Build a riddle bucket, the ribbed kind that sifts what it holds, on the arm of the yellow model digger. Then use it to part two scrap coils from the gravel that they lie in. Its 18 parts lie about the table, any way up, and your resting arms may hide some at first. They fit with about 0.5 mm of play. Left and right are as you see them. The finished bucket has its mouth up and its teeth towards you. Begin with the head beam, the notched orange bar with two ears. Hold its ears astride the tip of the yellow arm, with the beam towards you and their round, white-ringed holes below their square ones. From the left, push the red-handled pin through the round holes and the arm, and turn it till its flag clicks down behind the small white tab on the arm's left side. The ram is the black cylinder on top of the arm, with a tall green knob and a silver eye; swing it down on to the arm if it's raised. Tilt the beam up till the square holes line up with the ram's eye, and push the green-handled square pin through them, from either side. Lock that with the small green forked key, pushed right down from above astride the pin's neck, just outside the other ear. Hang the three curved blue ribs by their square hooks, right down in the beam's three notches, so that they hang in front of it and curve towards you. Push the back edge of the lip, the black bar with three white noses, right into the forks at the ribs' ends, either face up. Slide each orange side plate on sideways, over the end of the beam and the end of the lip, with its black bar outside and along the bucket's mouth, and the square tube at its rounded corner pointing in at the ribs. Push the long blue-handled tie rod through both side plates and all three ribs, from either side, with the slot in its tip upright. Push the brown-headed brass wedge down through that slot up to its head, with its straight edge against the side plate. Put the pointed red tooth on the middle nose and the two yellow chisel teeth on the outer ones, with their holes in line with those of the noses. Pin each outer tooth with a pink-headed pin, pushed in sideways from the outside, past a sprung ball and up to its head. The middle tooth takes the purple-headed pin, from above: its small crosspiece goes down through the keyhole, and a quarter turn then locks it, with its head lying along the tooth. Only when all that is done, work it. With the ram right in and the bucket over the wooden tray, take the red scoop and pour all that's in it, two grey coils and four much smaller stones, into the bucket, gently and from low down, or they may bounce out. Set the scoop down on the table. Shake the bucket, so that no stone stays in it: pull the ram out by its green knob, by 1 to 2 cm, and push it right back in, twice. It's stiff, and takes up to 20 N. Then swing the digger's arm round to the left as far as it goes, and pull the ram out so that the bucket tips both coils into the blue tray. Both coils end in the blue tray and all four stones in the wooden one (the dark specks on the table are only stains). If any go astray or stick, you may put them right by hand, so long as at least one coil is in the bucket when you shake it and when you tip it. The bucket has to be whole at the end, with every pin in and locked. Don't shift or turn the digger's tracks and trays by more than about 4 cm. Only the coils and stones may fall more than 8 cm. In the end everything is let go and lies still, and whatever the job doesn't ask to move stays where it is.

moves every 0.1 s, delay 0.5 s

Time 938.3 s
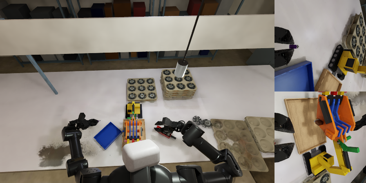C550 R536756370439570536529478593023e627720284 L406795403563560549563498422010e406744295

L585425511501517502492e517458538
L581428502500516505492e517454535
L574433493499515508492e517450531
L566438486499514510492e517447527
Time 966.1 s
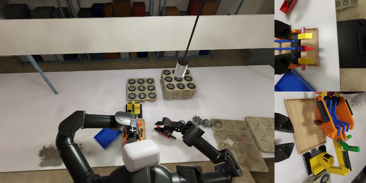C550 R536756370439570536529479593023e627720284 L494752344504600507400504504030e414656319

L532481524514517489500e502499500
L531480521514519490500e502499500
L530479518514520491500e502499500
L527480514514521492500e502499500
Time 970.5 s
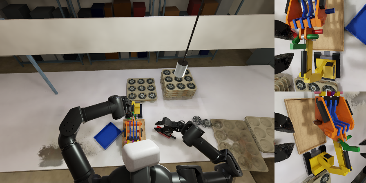C550 R536756370439570536529479593024e627720284 L490735389526594522498477597030e417656320

L502504501
L501504501
L502504501
L502504501
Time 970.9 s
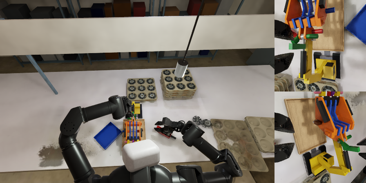C550 R536756370439570536529479593024e627720284 L491736389526594522498477597030e417657321

L501503501
L501502501
L501501501500500500470
L501501500500500500470
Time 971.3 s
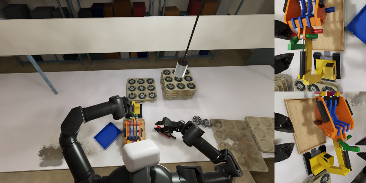C550 R536756370439570536529479593024e627720284 L491737389526594522498477597030e417657321

L501501500500500500479
L501501500500500500485
L501501500500500500485
L501501500500500500485
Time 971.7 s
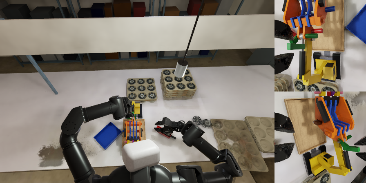C550 R536756370439570536529479593024e627720284 L491738389526594522498477597026e417658322

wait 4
L501502502502500500490
L501502504503500500490
L501503505504501500490
L501503505504501500490
L501502506503501500490
L500501506
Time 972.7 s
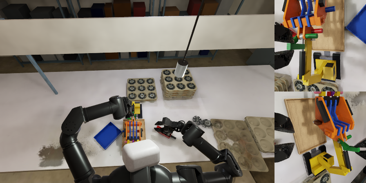C550 R536756370439570536529479593024e627720284 L491738389526594522498477597016e417658322

L500500507
L500500508
L500500509
L500499510
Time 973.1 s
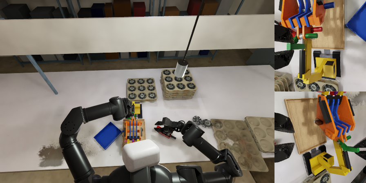C550 R536756370439570536529479593024e627720284 L491738390526593525499474597016e417658322

L500499511
L500498512502500500490
L500498513
L499498512
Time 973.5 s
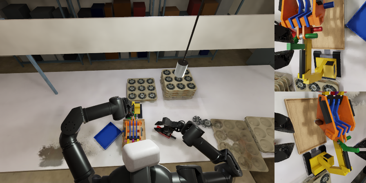C550 R536756370439570536529479593024e627720284 L491738390526593525499475597016e417658322

L499498512503500500490
L499498512503500500490
L499498512504500500490
L499498512504500500490
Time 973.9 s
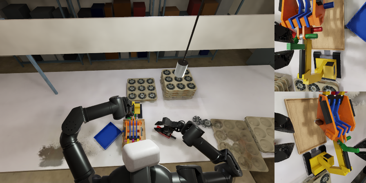C550 R536756370439570536529479593024e627720284 L491738390527594523499477597017e417658322

L499498512504500500490
L499498512504500500490
L499498512504500500490
L499498512504500500490
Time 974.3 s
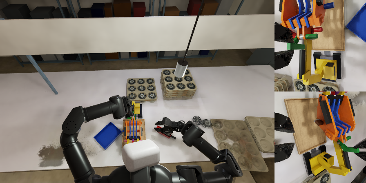C550 R536756370439570536529479593024e627720284 L491738390527594522499478597017e418658322

L499498512504500500490
L499498512504500500490
L499498512504500500490
L499498512504499500490
L499498511504499500490
L499499510504499500490
L500499508504499500490
L500499507504499500490
L500500505503500500490
L500500505
L500500505
L500500505
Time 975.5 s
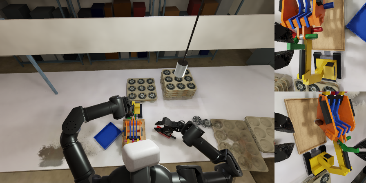C550 R536756370439570536529479593024e627720284 L491739390527594522499477597017e418658322

L500500505
L500500505
L500500505
L500500505
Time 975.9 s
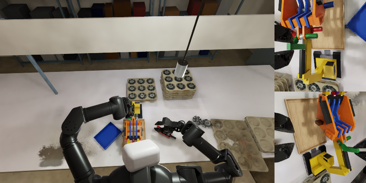C550 R536756370439570536529479593024e627720284 L491739390527593524499476597016e417658322

L500500505
L500500505
L500500505
L500500505
L500500505
L500500505
L500500505
R501502501499500501500e500501499 L500500505
R504506506497500505500e500502497 L500500505
R511512512494500509500e500504494 L500500505
R521518516492501511500e499505493 L500500505
R530523518492501513500e499506492 L500500505
R538527516493502513500e499506491 L500500505
R545531512493503511500e499506491 L500500505
R544529506495503508500e499505492 L500500505
R538524502496502506500e499504493 L500500505
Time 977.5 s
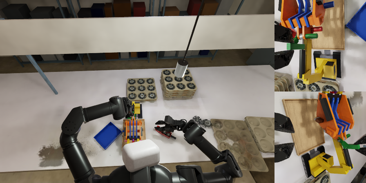C550 R538758373432567531530486594024e627721283 L491739390527593524499476597016e417658322

R524516499498501504500e499503496 L500500505
R511508500e500501498 L500500505
R502503498 L500500505
L500500505
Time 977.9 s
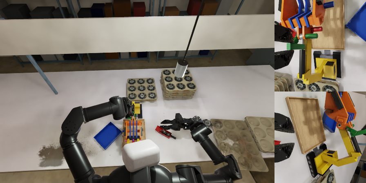C550 R553768379422557527532499595024e627723279 L491739390527593524499476597016e417658322

L500500505
L500500505
L500500505
L500500505
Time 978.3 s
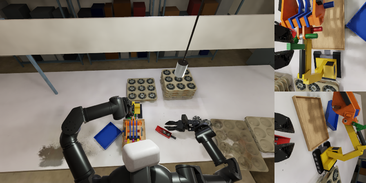C550 R561773379420554527533503594024e627724278 L491739390527593524499476597016e417658322

L500500505
L500500505
L500500505
L500500505
L500500505
L500500505
L500500505
R502501501e499501500 L500500505
R507503504501502503500e497506499 L500500505
R516507507502504507500e494513496 L500500505
R525515506503505510500e491518494 L500500505
R533522503504506511500e488522493 L500500505
R540531496504508511500e485525491 L500500505
R543537487504509510500e484526489 L500500505
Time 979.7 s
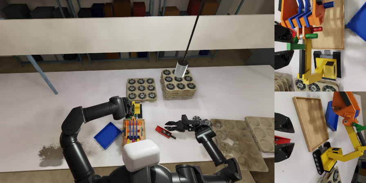C550 R562773379419553527533503594024e627725278 L491739390527593524499476597016e417658322

R543544477503509508500e483525488 L500500505
R539546469503508506500e482523488 L500500505
R532545465502508504500e483520488 L500500505
R525541465501507502500e485517489 L500500505
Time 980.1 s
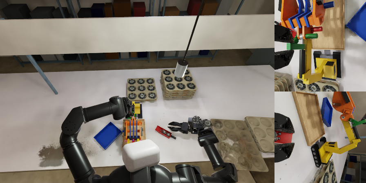C550 R572778381415539534538502592024e623731275 L491739390527593524499476597016e417658322

R518532469500505501500e488512491 L500500505
R510521480499504500500e493507494 L500500505
R504509492e497503497 L500500505
R501502499 L500500505
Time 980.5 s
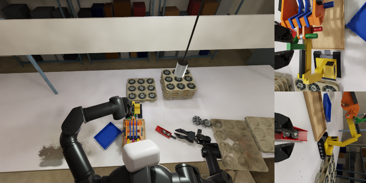C550 R587794372415528545547500588024e617741271 L491739390527593524499476597016e417658322

L500500505
L500500505
L500500505
L500500505
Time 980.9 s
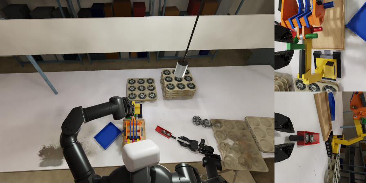C550 R594804362418527550552500585024e613745267 L491739390527593524499476597016e417658322

L500500505
L500500505
L500500505
L500500505
L500500505
L500500505
L500500505
L500500505
R495502503500500500509 L500500505
R491503506501500500509 L500500505
R489503506501499501507 L500500505
R489504506 L500500505
R488504507 L500500505
R491503505 L500500505
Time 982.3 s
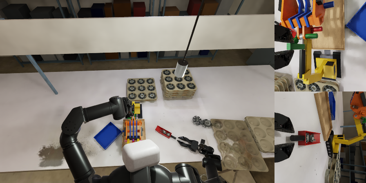C550 R594805362418527551553500585024e612745267 L491739390527593524499476597016e417658322

R490503505 L500500505
R489504506 L500500505
R490503504 L500500505
R491503504 L500500505
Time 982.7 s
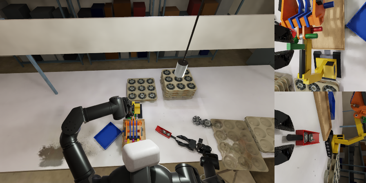C550 R590806365418526551553500585032e611747269 L491739390527593524499476597016e417658322

R489504506 L500500505
R490503504 L500500505
R493502503 L500500505
R495503502 L500500505
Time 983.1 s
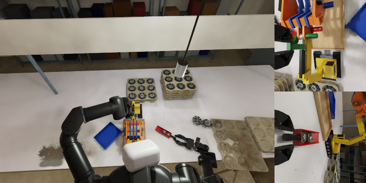C550 R586807367418526551553500585032e609748270 L491739390527593524499476597016e417658322

R496502501 L500500505
R498502500 L500500505
R499501499499500500468 L500500505
R499501499499500500468 L500500505
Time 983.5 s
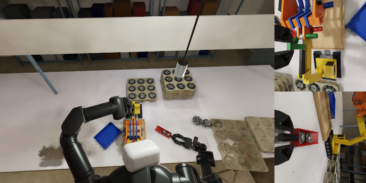C550 R583808369418526551553500585032e608749271 L491739390527593524499476597016e417658322

R499501498500500500477 L500500505
R500501499500500500483 L500500505
R500501499500500500483 L500500505
R500501499500500500483 L500500505
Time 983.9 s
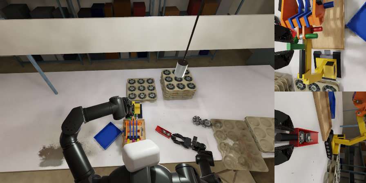C550 R582808370418526551553500585028e608749271 L491739390527593524499476597016e417658322

R500495499 L500500505
R500489499 L500500505
R501484499 L500500505
R501488499 L500500505
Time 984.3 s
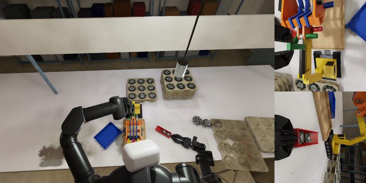C550 R582808370418526551553500585018e608749271 L491739390527593524499476597016e417658322

R501488499 L500500505
R501486499 L500500505
R501483500 L500500505
R500487500 L500500505
R500487500 L500500505
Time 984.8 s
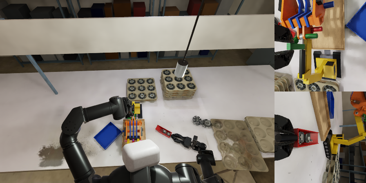C550 R581805369418526551553500585018e610747268 L491739390527593524499476597016e417658322

R501485500 L500500505
R501483500 L500500505
R501487499 L500500505
R500492499 L500500505
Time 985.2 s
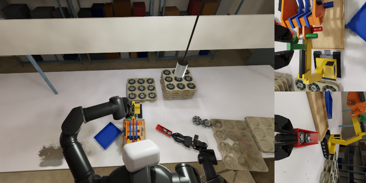C550 R581800369418526551553500585018e613744265 L491739390527593524499476597016e417658322

R500497500 L500500505
R501498500 L500500505
R501498501 L500500505
R501498501 L500500505
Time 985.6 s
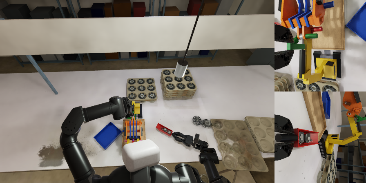C550 R581795369418526551553500585018e616742263 L492739390527593524499476597016e417658322

R501498501 L500500505
R501498500 L500500505
R500498500 L500500505
R500498500 L500500505
R500498500 L500500505
R500498500 L500500505
R500498500 L500500505
R500498500 L500500505
L500500505
L500500505
L500500505
R499495502e501499501 L500500505
R494483506500498501490e502497500 L500500505
R487466511501497503490e504496499 L500500505
R479449513502496504490e505494497 L500500505
R473438509503495504490e506492495 L500500505
R467431503503493503490e506491495 L500500505
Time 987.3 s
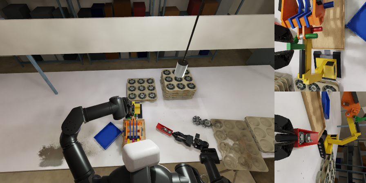C550 R581793369418526551553500585018e617741262 L492739390527593524499476597016e417658322

R462430495502491502490e507491495 L500500505
R459432486502489500490e507491496 L500500505
R459439477501489498490e506491495 L500500505
R462450472501490496490e506491495 L500500505
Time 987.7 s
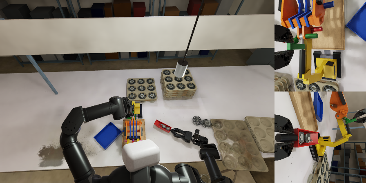C550 R575779373415522547549502587018e618739261 L492739390527593524499476597016e417658322

R467462472501491495490e505492496 L500500505
R475475476500493495490e504494498 L500500505
R485485484500496497490e502497499 L500500505
R494494493e501499500 L500500505
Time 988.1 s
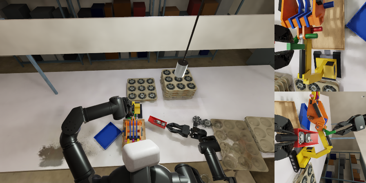C550 R560752369409520536537502593018e621735259 L492739390527593524499476597016e417658322

L500500505
L500500505
L500500505
L500500505
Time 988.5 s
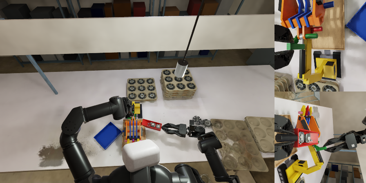C550 R548739359407525526527500596018e623732258 L492739390527593524499476597016e417658322

L500500505
L500500505
L500500505
L500500505
L500500505
L500500505
L500500505
L500500505
L500500505
R488499497500497500490e499502506 L500500505
R467496490500491500490e497507516 L500500505
R460494487500489500490e496509519 L500500505
R476495491501493500490e498505512 L500500505
R493498497 L500500505
L500500505
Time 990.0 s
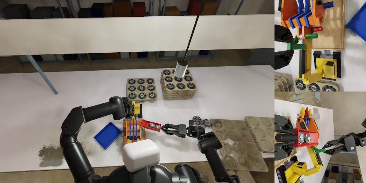C550 R547738358407526525526500597018e623732258 L492739390527593524499476597016e417658322

L500500505
L500500505
L500500505
L500500505
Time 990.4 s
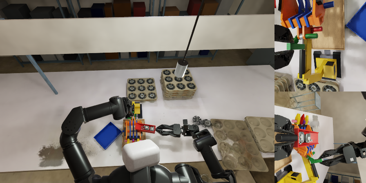C550 R536737354405526516516500599018e622734263 L492739390527593524499476597016e417658322

L500500505
L500500505
L500500505
L500500505
L500500505
L500500505
L500500505
R500498503499499495490 L500500505
R499496505499498489490 L500500505
R499493507500497485490 L500500505
R499493506499496483490 L500500505
R498492506500496486490 L500500505
R497490506501497489490 L500500505
R497491505501497490490 L500500505
R497489505502497490490 L500500505
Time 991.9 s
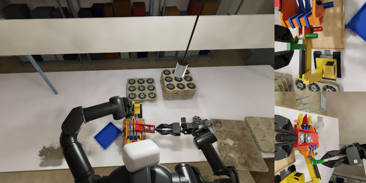C550 R536736355407536513514500599018e625729268 L492739390527593524499476597016e417658322

R496489505502498491490 L500500505
R496489506502498491490 L500500505
R496488506502497491490 L500500505
R495487505502497491490 L500500505
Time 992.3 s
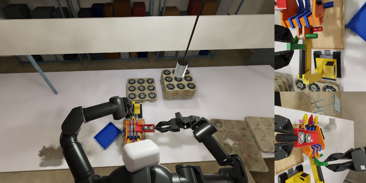C550 R535733357415552508508498600018e630716279 L492739390527593524499476597016e417658322

R493487505502497492490 L500500505
R492488505503496492490 L500500505
R492489505503496491490 L500500505
R493490504503496491490 L500500505
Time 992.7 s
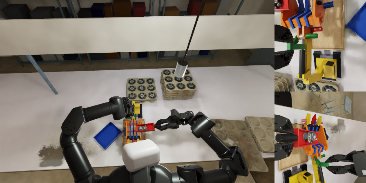C550 R534730358423563506504496600018e630709289 L492739390527593524499476597016e417658322

R492489504503496492490 L500500505
R492490504503496492490 L500500505
R492491504503496491490 L500500505
R492492505503496491490 L500500505
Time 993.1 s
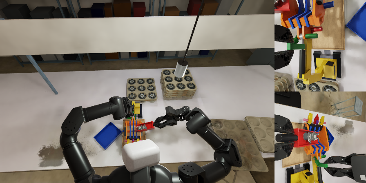C550 R532726360431572504499493600018e626707300 L492739390527593524499476597016e417658322

R491492505503495492490 L500500505
R492492504503495492490 L500500505
R492493504503496491490 L500500505
R491493504503496491490 L500500505
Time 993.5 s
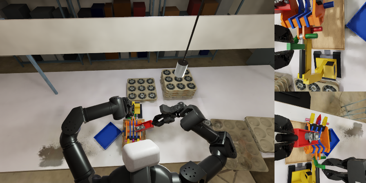C550 R529723361440580504492490599018e621703309 L492739390527593524499476597016e417658322

R490494504504495491490 L500500505
R491495504504495492490 L500500506
R494497503502497495490e494481505 L500500505
R495498503502497495490e495480504 L500500505
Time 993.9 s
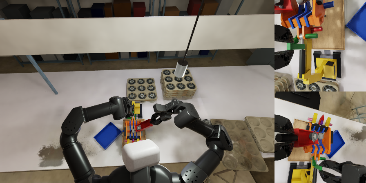C550 R526720362450587503483487598018e615696317 L492739390527593524499476597016e417658322

R495497504503497494490 L500500505
R494497503502497495490 L500500505
R494497502502497495490 L500500506
R495497502502497495490e493483503 L500500505
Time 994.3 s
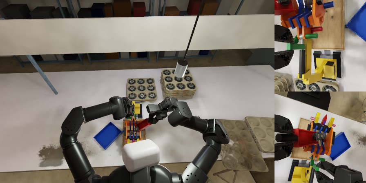C550 R522718362460592504475485596018e610689323 L492739390527593524499476597016e417658322

R494498502502496496490e494482502 L500500505
R496497504502498497490 L500500506
R497498502501498497490 L500500505
R496498501501498497490 L500500505
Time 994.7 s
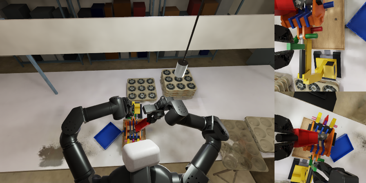C550 R520717363467594505469484594018e607683325 L492739390527593524499476597016e417658322

R496498502501498497490 L500500505
R496498502501498497490e495485500 L500500505
R497499502501499497490e496484499 L500500505
R499498503 L500500505
